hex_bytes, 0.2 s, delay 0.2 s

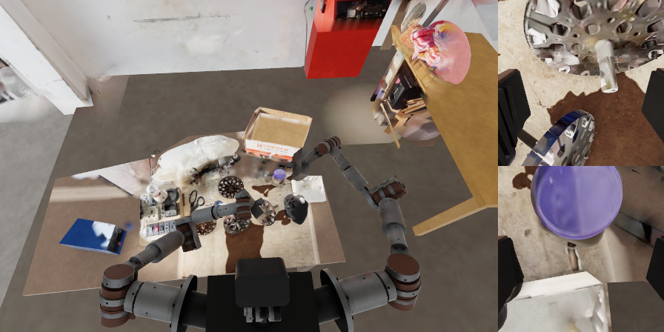R 191 1205 623, -41 91 6, 12 -1 99, 72. L 10 1200 415, 20 97 14, 59 0 -81, 63. Camera 1336, -2 88 48, 100 2 0

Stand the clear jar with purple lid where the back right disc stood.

81280E7F37F58108040037F67927957D8846849001
